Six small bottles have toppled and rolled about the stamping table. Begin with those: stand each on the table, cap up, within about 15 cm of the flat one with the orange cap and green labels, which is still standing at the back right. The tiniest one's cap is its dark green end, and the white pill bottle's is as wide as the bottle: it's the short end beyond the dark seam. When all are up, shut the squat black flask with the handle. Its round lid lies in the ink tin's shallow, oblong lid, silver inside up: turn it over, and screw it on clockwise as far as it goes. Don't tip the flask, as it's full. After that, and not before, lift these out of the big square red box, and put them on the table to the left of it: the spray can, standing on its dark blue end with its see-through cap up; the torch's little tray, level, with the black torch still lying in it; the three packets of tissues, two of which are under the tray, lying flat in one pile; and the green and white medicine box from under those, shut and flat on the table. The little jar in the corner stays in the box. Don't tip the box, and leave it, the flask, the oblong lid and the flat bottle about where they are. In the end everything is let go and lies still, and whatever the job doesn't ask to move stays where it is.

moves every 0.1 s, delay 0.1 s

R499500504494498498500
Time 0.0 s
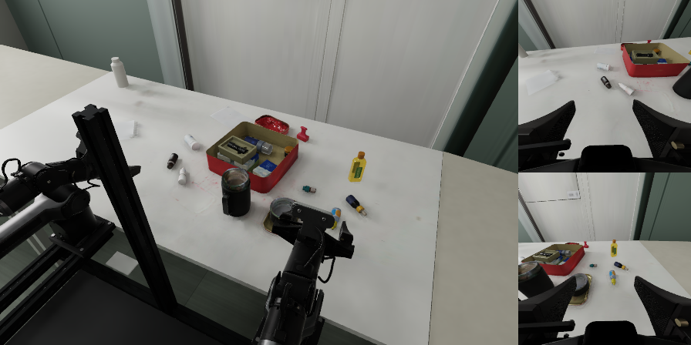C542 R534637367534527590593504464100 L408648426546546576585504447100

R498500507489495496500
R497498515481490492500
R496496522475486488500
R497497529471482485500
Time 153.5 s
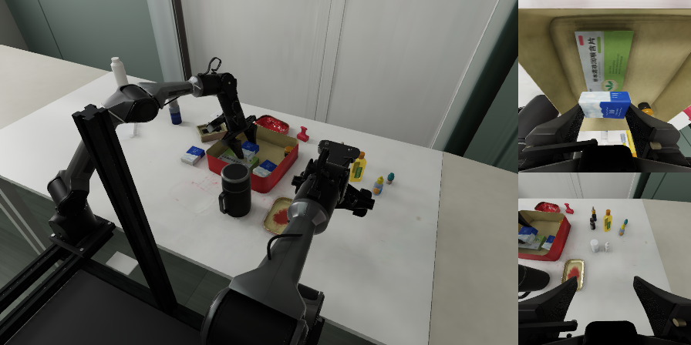C542 R543630376528576558590500457097 L494660455530594483553498585065

hold
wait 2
L488495503500498500500
L476490506500495500500
L457483510500493500500
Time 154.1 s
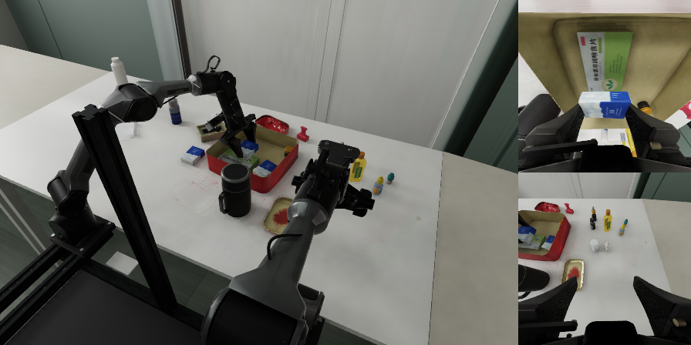C542 R543630376528576558590500457097 L492659455530594483552499585065

L443479514501492499500
L432482518501493499500
L427487520501495499500
L431502520
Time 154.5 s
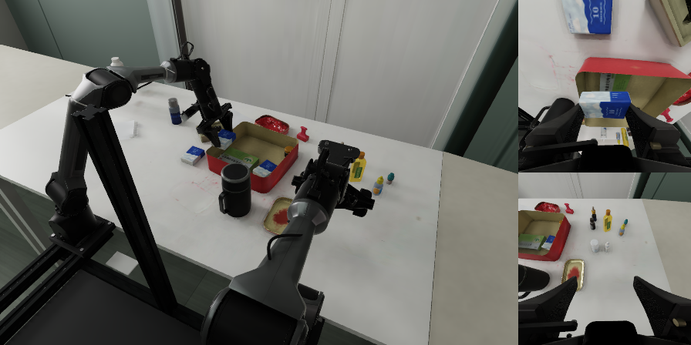C542 R543630376528576558590500457097 L472651460530594486545499589065

L436515518
L451530513500502499500
L464540510500504499500
L480542506500503499500
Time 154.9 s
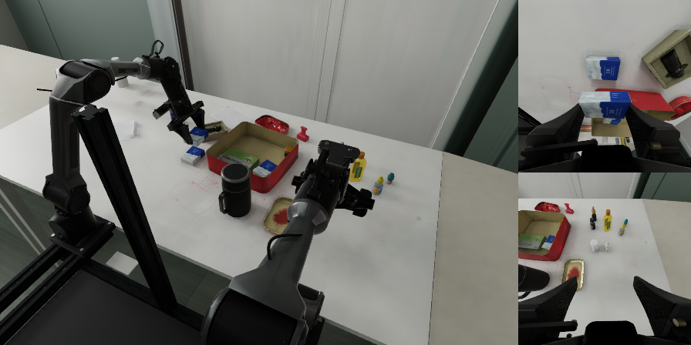C542 R543630376528576558590500457097 L451655465530594486544499590065

L491542503
L498537501
L500532501
L500524501
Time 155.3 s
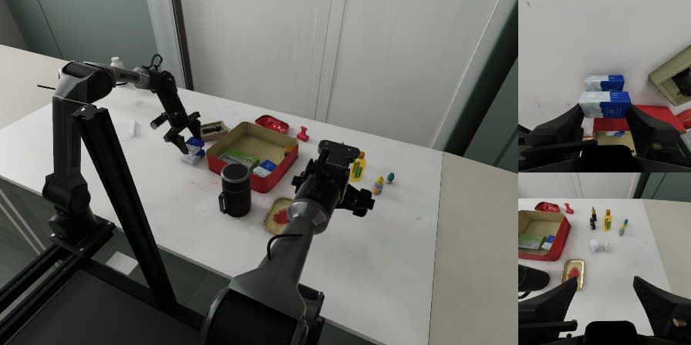C542 R543630376528576558590500457097 L448665467531594487546498589065

L500519499
L499512499
L499506498
L499505498498500500529
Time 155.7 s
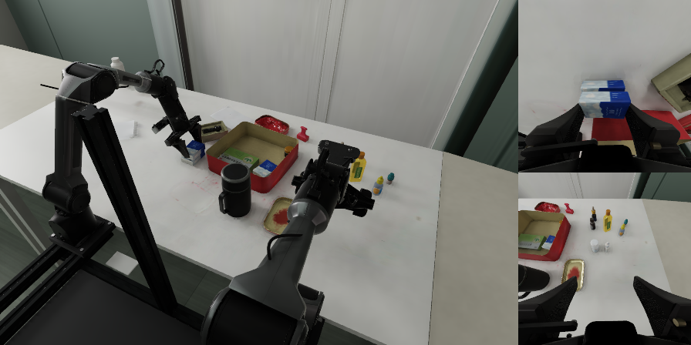C542 R543630376528576558590500457097 L448669467531594487546497589065

L499506498498500500529
L499505498498500500515
L499505498
L499506498
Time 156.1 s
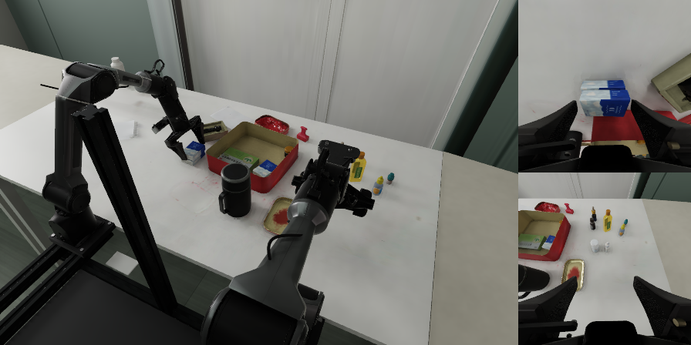C542 R543630376528576558590500457097 L448669467531594487546497589093

L499506498
L500505499
L500504499
L500502499
hold
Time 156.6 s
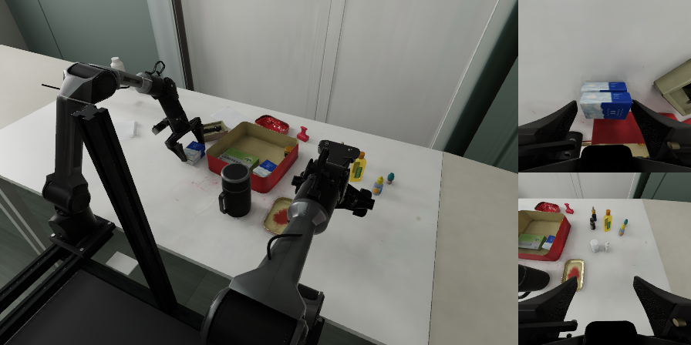C542 R543630376528576558590500457097 L448670467531594486546499589093

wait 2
L497487500
L495474501
L506458501501501498500
L518446500502502497500
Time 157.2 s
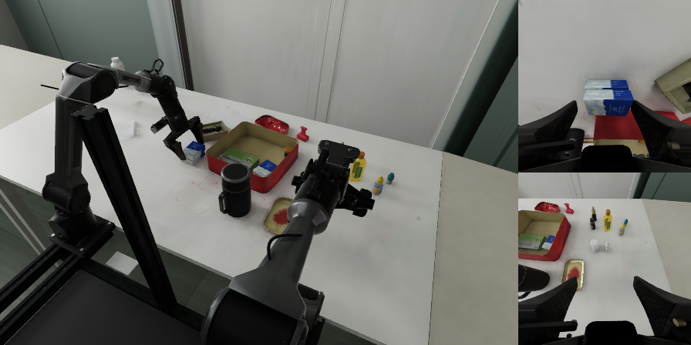C542 R543630376528576558590500457097 L447666466531594483547500588093

L541453493502504496500
L559465486501506495500
L571478480501507493500
L575486478500507492500
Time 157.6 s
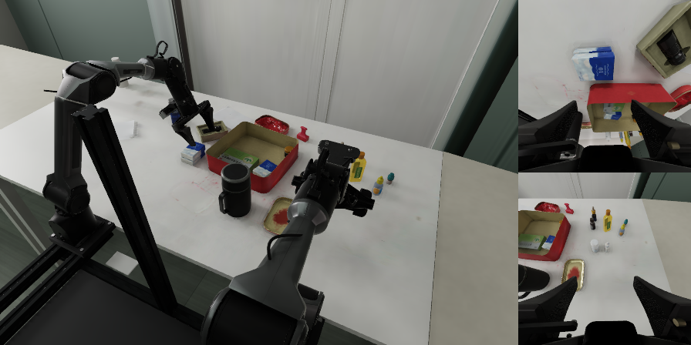C542 R543630376528576558590500457097 L460652465535592484551495586093

L576492477500506492500
L577493477500506491500
L572496477499506492500
L568499478499505492500
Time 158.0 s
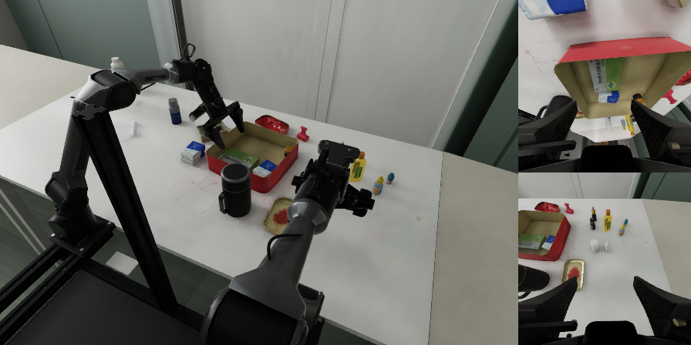C542 R543630376528576558590500457097 L485651458542589481557490581093

L555505479498505494500
L544510480496505497500
L527514486497504499500
L516515490498502500500
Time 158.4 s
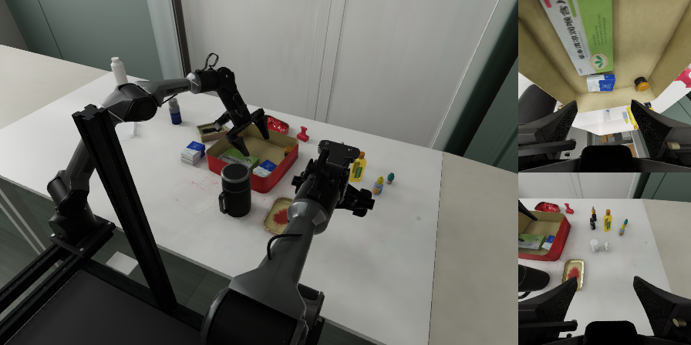C542 R543630376528576558590500457097 L503654452546586476562489578093

L508509494
L506502497
L505498498
L505497498
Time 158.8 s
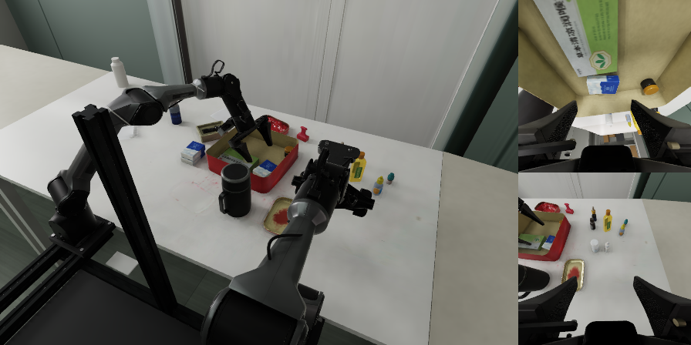C542 R543630376528576558590500457097 L504658450544586473563492577093

L505497498
L505497498
L504497498
L503498499
L502498500
hold
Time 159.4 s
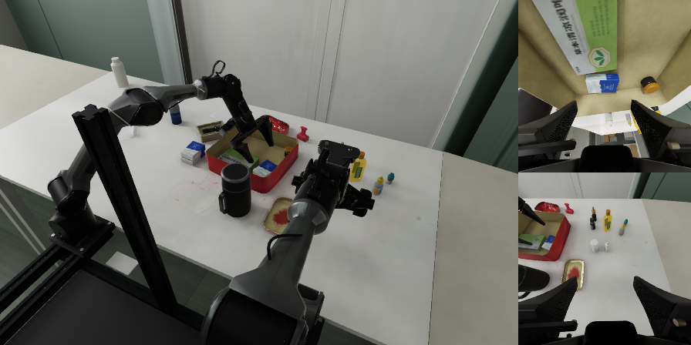C542 R543630376528576558590500457097 L505658450545585473563491577093

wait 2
L503510498499501502500
L506521496497502503500
L508531493496503504500
L506538491496503506500
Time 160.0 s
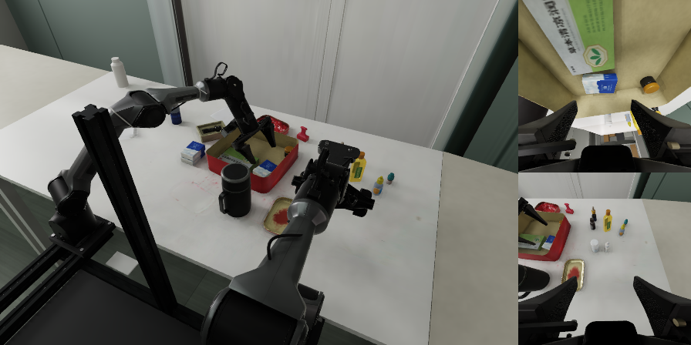C542 R543630376528576558590500457097 L507660450545585473564491577093

L504534491496503505500
L503528492497503504500
L502520495498502503500
L501515496498502502500
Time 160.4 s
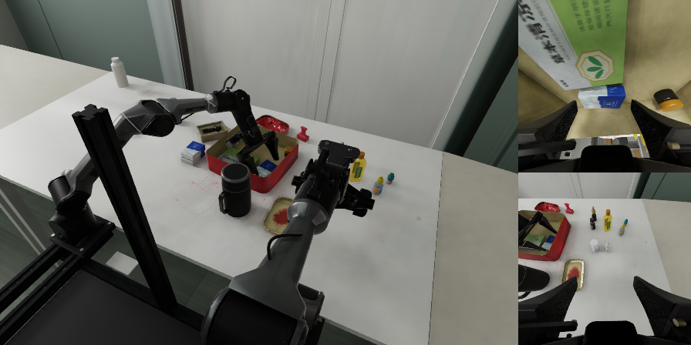C542 R543630376528576558590500457097 L509671447541586469566496575093

L499509497
L498505497
L498503498
L498503498
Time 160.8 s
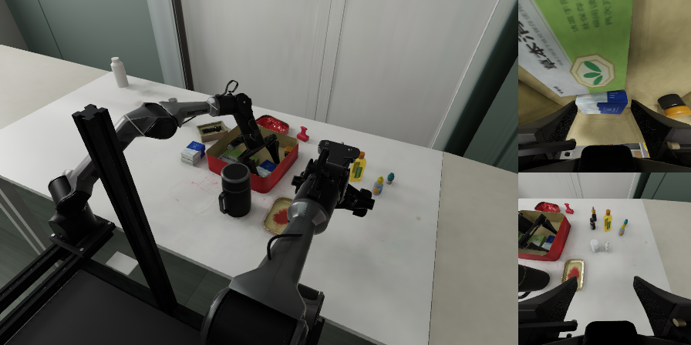C542 R543630376528576558590500457097 L510673447540586469566497575093

L498503498
L497504497
L498503498499501502470
L498502499500500501470
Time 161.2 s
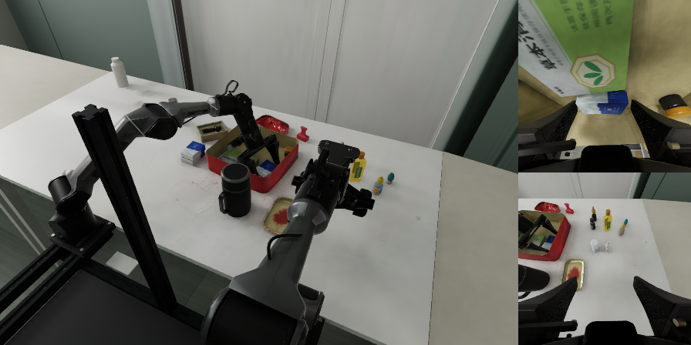C542 R543630376528576558590500457097 L510673447539586468567497575086

L499501499500500501485
hold
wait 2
L499494500
L499487500501499499500
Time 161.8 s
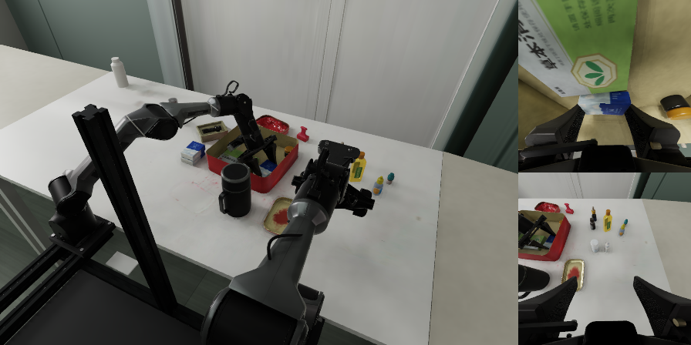C542 R543630376528576558590500457097 L510673447539586467567498574065

L499480500
L499473500503499498500
L500474501503498497500
L500477501502499497500
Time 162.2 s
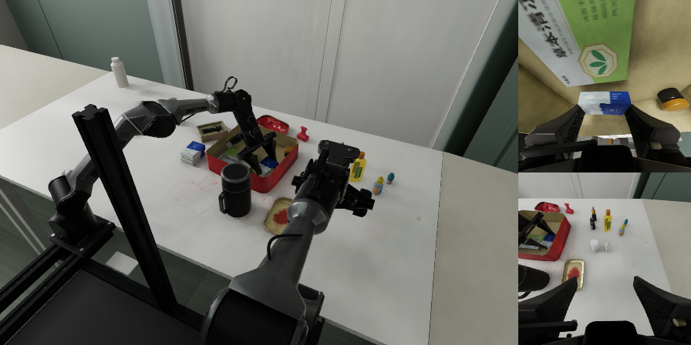C542 R543630376528576558590500457097 L509668446540586468566497575065

L500485502
L500491502
L500494503
L500495503
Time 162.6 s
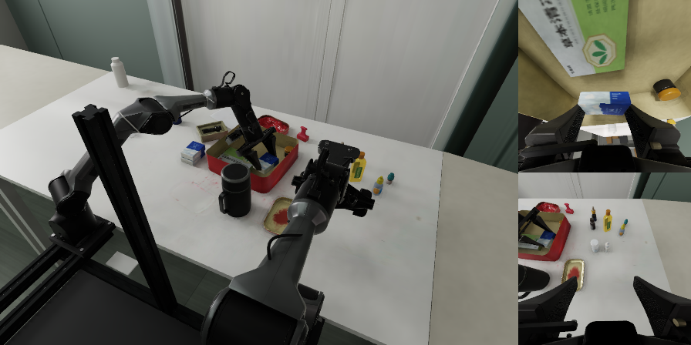C542 R543630376528576558590500457097 L509665446541586469566496575065

L500495503
L501495503
L501495502
L501496502
L501497502
L501498501
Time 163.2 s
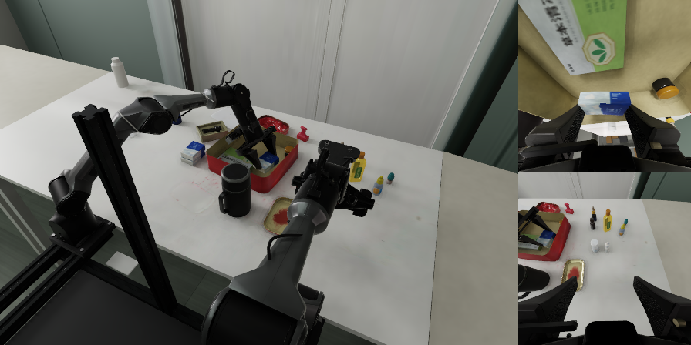C542 R543630376528576558590500457097 L509664446541586470566495575065

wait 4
L492495505501498500500
L483492509501497500500
L466487515500495500500
L454485521500493500500
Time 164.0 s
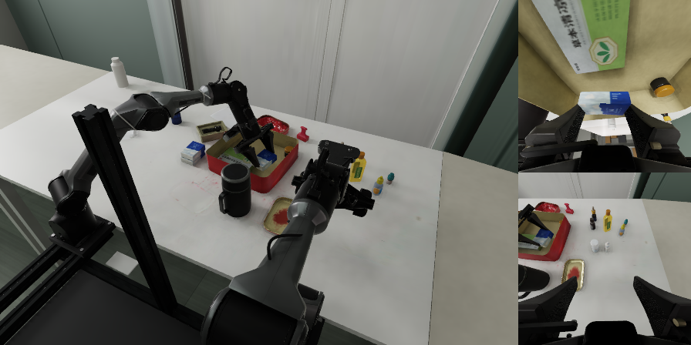C542 R543630376528576558590500457097 L506661447542586471564495577065

L443482524500493500500
L437481525500492500500
L433482524500493500500
L432485523500493501500
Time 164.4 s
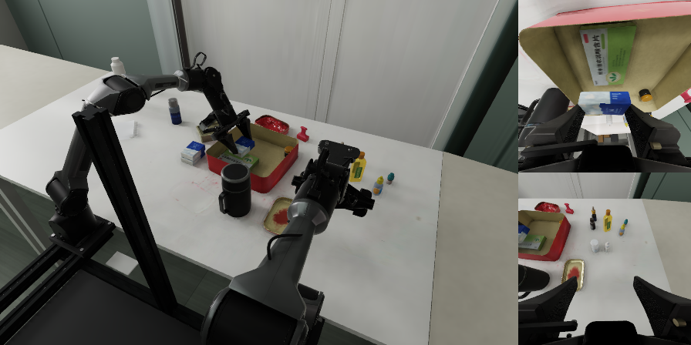C542 R543630376528576558590500457097 L488653455544586474556495582065

L432492521500494501500
L433497519500494501500
L437507514499497501500
L443514512
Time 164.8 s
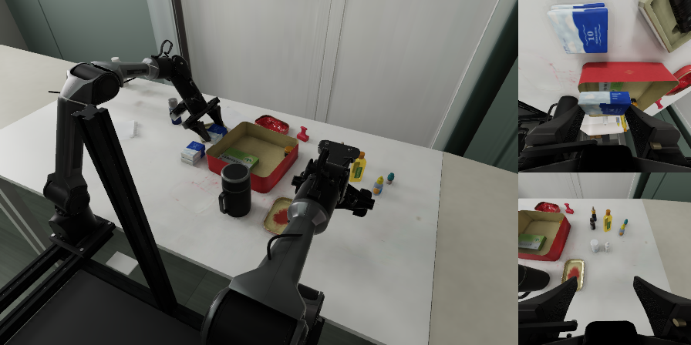C542 R543630376528576558590500457097 L466649464547586481548494587065

L454523507497501502500
L462529503495501503500
L477532499496501503500
L488535497496501502500
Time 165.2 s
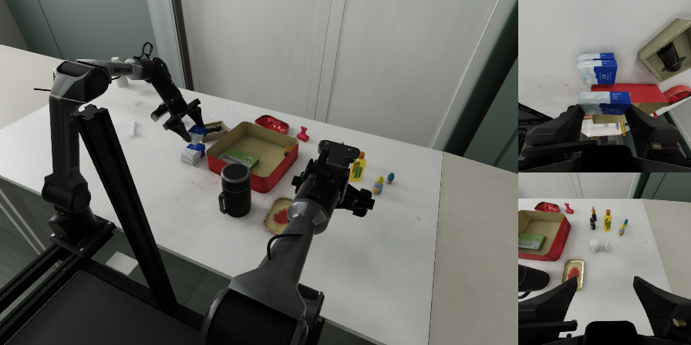C542 R543630376528576558590500457097 L451653468546586480547495588065

L495533497497501502500
L497529497
L498522497
L498519497
